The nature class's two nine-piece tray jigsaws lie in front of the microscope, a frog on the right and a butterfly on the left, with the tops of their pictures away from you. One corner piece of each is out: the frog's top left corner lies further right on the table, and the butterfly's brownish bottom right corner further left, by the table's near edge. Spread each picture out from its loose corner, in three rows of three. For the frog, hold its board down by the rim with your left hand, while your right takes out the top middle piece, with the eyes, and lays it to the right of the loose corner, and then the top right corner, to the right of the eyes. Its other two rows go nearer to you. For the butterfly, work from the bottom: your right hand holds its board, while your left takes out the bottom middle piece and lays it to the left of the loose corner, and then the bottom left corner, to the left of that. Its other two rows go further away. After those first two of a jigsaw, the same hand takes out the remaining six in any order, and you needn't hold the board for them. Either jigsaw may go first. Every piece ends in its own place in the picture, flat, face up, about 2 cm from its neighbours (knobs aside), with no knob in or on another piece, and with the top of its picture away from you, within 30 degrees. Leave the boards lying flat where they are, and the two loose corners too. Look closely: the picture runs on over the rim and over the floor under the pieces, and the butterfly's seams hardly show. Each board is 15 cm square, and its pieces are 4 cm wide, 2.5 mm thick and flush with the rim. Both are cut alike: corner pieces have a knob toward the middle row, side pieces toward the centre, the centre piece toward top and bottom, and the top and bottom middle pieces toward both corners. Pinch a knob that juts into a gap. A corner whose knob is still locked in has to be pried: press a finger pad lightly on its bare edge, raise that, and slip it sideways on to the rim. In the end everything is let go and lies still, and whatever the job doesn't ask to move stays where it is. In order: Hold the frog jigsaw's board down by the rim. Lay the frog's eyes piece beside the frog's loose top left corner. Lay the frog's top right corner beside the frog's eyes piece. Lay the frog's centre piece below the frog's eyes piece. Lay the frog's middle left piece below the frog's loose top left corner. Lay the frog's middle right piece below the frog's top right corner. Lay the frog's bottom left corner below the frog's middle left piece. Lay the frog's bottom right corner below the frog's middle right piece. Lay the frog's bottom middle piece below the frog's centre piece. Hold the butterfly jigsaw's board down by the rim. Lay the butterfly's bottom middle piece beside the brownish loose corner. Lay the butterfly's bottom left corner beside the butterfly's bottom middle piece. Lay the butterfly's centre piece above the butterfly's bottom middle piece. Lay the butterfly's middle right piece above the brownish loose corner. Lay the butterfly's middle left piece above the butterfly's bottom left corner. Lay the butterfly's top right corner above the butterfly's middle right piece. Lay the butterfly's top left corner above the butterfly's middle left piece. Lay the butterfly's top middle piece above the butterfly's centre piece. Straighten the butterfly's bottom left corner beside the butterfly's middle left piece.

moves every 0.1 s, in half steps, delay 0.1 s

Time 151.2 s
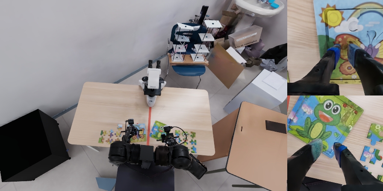C563 R542808321493587549599499516020e579748255 L478827333500598521600499507011e456765272

L480480506502502500500
L457480509
L425484512502506500500
L407486513502508500500
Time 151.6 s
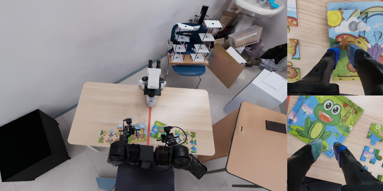C563 R542808321493587549599499516020e579748255 L471825333500598521600499505011e452764272

L381490515502508502500
L371492518502508500500
L363496515500508502500
L363500515498508502500
